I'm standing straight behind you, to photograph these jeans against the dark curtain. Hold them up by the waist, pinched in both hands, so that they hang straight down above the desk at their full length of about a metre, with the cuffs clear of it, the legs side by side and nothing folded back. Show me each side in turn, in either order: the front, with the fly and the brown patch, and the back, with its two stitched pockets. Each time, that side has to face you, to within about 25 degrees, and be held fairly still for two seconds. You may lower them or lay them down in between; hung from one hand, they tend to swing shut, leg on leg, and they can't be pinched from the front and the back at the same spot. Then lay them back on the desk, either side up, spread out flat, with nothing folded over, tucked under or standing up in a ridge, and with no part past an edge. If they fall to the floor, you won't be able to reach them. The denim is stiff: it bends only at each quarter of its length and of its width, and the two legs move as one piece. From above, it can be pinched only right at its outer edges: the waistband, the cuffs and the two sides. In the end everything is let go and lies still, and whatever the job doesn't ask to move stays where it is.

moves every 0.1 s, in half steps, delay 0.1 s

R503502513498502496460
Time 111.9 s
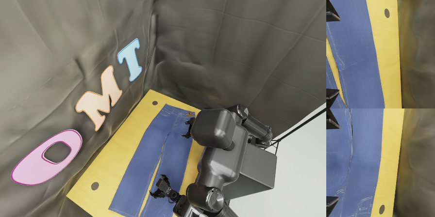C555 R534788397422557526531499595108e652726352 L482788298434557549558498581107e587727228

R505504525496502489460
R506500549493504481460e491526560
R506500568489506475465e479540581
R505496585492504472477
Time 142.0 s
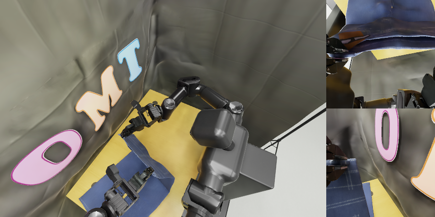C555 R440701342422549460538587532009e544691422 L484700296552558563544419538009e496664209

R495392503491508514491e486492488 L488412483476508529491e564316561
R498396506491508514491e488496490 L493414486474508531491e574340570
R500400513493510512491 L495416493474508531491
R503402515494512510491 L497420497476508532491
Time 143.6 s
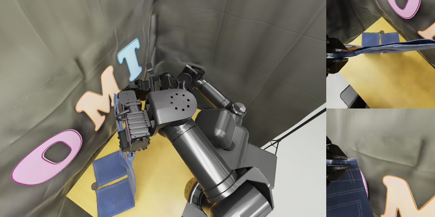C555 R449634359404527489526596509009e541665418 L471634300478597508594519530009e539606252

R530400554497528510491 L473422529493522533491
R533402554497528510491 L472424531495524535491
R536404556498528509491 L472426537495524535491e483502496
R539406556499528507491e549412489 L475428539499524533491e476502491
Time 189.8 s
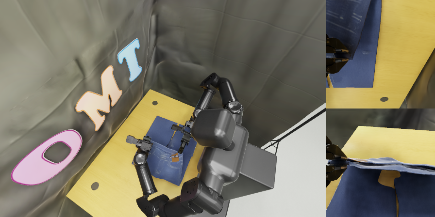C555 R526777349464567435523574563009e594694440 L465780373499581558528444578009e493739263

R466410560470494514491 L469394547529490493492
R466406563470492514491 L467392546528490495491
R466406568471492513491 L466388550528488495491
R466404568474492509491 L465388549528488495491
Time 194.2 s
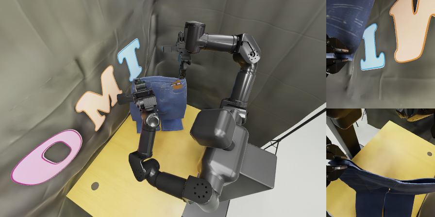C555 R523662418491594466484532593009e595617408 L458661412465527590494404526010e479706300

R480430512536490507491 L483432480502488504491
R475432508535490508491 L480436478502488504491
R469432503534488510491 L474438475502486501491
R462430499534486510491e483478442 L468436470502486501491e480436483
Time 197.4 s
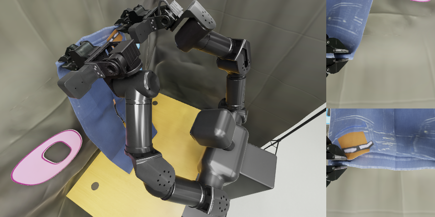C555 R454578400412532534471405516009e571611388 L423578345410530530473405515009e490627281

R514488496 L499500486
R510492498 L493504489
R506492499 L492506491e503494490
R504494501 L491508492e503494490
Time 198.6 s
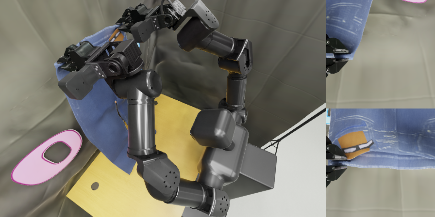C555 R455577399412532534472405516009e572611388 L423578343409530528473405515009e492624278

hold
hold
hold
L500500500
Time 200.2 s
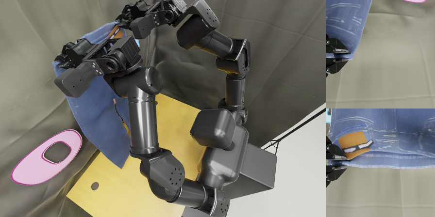C555 R456574399412532534472405516009e569611387 L423576343409531528472405515009e495622280

R498476499 L503470500
R499472502 L503466500
R497472503 L503466500
R497478503 L503472500
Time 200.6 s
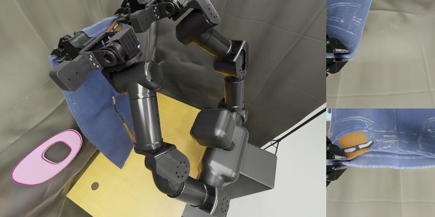C555 R456568399412532534472405516009e565612383 L422570343409531528473405516009e499620285

R497482503 L504478498
R497492503 L503486500
L503494500
R500502503 L504498501
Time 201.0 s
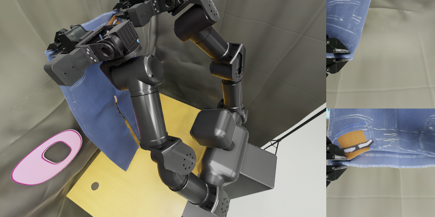C555 R456565399411532534472405516009e562613379 L423567343409531527473405516009e503619289

R499502502 L503498500
hold
hold
hold
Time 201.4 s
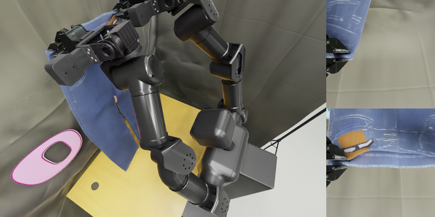C555 R455566399412532534472405516009e561613379 L423567343409531528473405516009e503619288

hold
hold
hold
hold
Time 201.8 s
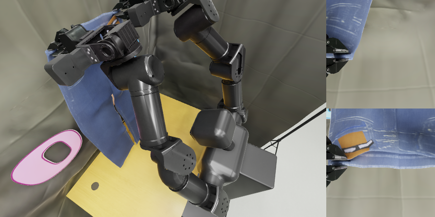C555 R455566399412532534472405516009e561613379 L423567343409531528473405515009e503619288

hold
hold
hold
hold
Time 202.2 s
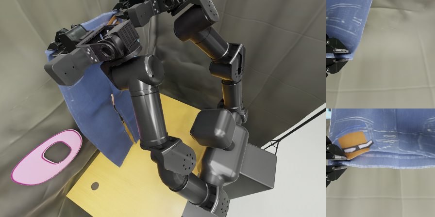C555 R455566399412532534472405516009e561613379 L423567343409531528473405515009e503619288

hold
hold
hold
hold
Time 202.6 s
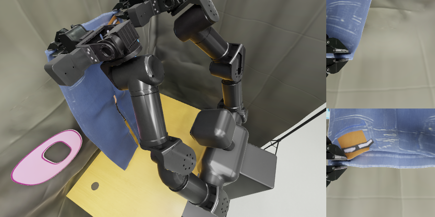C555 R455566399412532534472405516009e561613379 L423567343409531528473405515009e503619288

hold
hold
hold
hold
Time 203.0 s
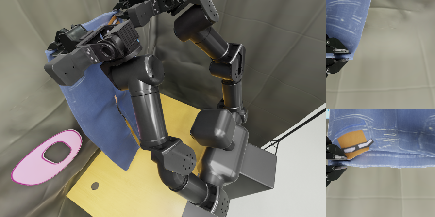C555 R455566399412532534472405516009e561613379 L423567343409531528473405515009e503619288

hold
hold
hold
hold
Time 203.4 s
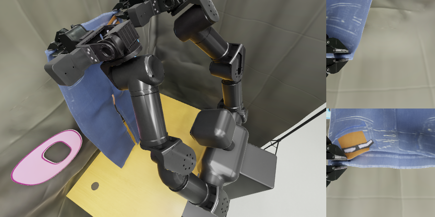C555 R455566399412532534472405516009e561613379 L423567343409531528473405515009e503619288

hold
hold
hold
hold
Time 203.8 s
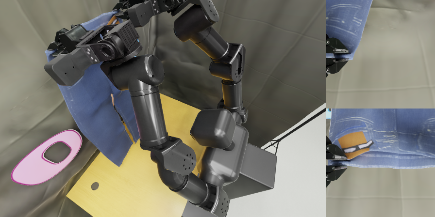C555 R455566399412532534472405516009e561613379 L423567343409531528473405515009e503619288

hold
hold
hold
hold
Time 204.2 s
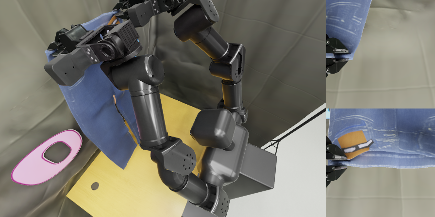C555 R455566399412532534472405516009e561613379 L423567343409531528473405515009e503619288

hold
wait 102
R506504508500498500491 L509502505502498504491
R511506515500496500491 L521504509505496507491
R524508528500492503491 L537510521505492512491
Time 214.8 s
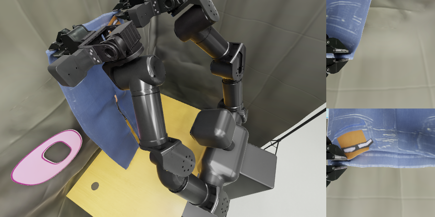C555 R456566400411532534472405515009e564612382 L424567343408529527474404513009e502619287

R530512533502488504491 L549512525507490516491
R551524548502488504491 L572522542506490521492
R565530557502486504491 L587530549508488525492
R585538561500492500491 L598536561505494519492
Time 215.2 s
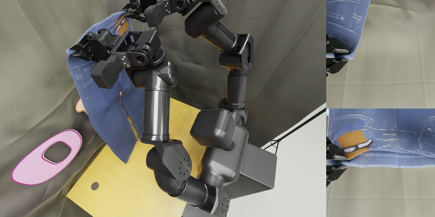C555 R463569408408528527474404512009e577613396 L436571348403516521485401505009e500620285

R596542560 L600540565501500511492e543482523
R606542547500506497491 L591540560499508504491e544480519
R613544542498514496491 L585540558496512499492
R612554531496518492491 L573550556495518491492
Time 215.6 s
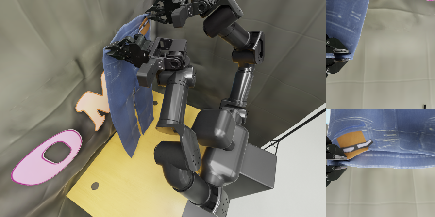C555 R484578420408529528474404513009e598619410 L455578361403509523492400503009e506617289

R612556531495520488491 L571560562492522485492
R614554520493522486491 L568558556493526486491
R616550514492526488491 L568552556492528491491
R614554504492528485491 L563556555492530491492e496502502
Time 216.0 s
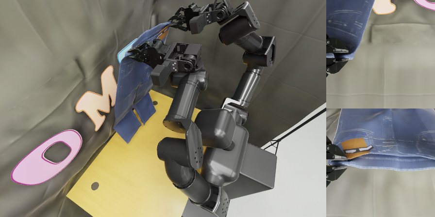C555 R507590427417539541468408523009e614624413 L469590372409518537485402511009e508617291

R614556501489528485491 L563560555493532489491e492506504
R612554497487530487491e554518485 L566558552494532492491
R613558493486532486491e553514477 L561560551492534494491
R607562485483532483491 L559564552494536495491
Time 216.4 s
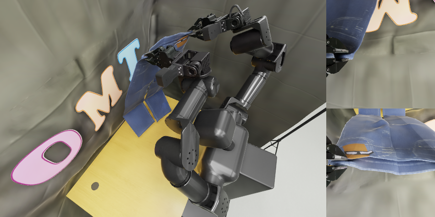C555 R534604427435554554465416542009e628628409 L484603385423527557482404521009e504621293

R606560482482534485491 L559564552495536496492
R597558477480534486491 L556564549495536496492
R591558475479536488491e555490416 L552560546495536496492
R581556469479536488491e548484402 L546558541498536496492
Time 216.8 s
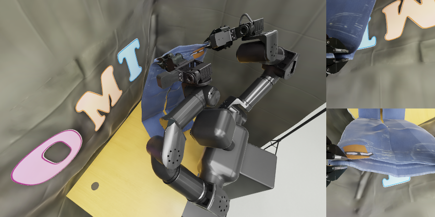C555 R551615423453568557469427561009e636628400 L494615394438530572486405528009e496628296

R575552463478536489491 L540554539500536497491
R559554458474536491491 L530552533500536497491
R545552452474536491491 L522548526500534497491
R531548448471532491491e493474403 L512544517501532498491
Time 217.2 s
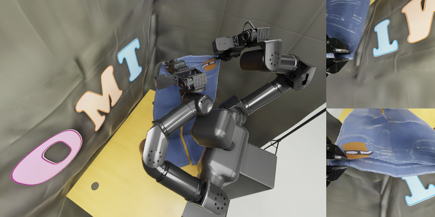C555 R565626415472580553482442579009e642624382 L502627402459532585494406533009e486641299

R521546444468530494491 L504540511504530498491e449594499
R508542444466528497491 L495536503505524497491e454596493
R498542443463524498491 L491538498504522495491
R490540447460520498491 L485532490505518497492
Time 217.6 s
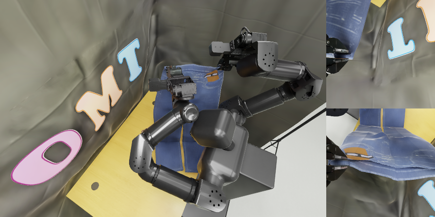C555 R568635403484592536499463593009e639619366 L504636404477532592500405533009e476659298

R487536447459516499491 L482530485505516497492
R484534450457514501491 L483532483504514498492
R480534452456512503491 L481532479505512497492
R479534454455512504491 L481530476505510497492e483572473
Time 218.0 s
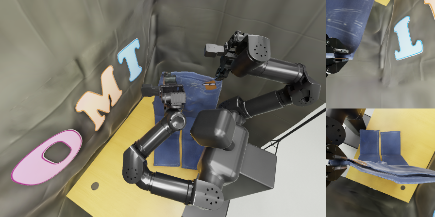C555 R565643392486599509509492599009e632615358 L501643401489529595503404529009e470672291

R479532456455510504491e478488498 L481530476504508498492e489574475
R478532458456508505491e480490499 L481530476505508497492
R478530458456508505491 L479530475505506497492
R478530458455506507491 L478530474504506498492
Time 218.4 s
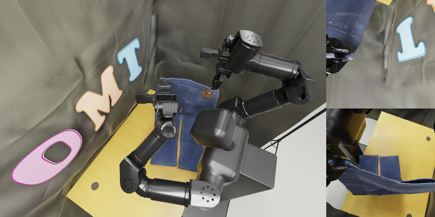C555 R561649382481596479515524596009e628613358 L497649396495526596504404526009e468685285

R478532458455506507491 L479530472504506498492
R475530458455506507491 L476532472504504498492e505568465
R475530458455506507491 L479534472504506498491e508572468
R475532458454506508491e493494518 L480538471504506498491
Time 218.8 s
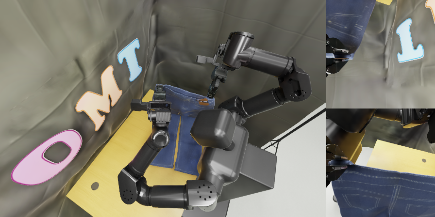C555 R556656374475584451517554583009e626612360 L492655391499523597505403523009e468695276

R475534458454504508491e495496525 L477538468504504498491
R473534454453504510491 L477538468503504497491
R470536454454504508491 L476540467503506497491e519556456
R470538454455506510491e492496540 L474542465501506498491e524560455
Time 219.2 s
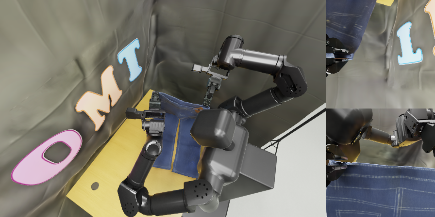C555 R550663365468562428514578561009e624611363 L488662384502520598505402520009e470705265

R467540452454506511491e497498560 L470548464501504498491
R464540446451504511491 L465552461501506498491
R459546443453506510491 L462562458500506497491
R451558433454508511491 L456574456497506497492e537544440
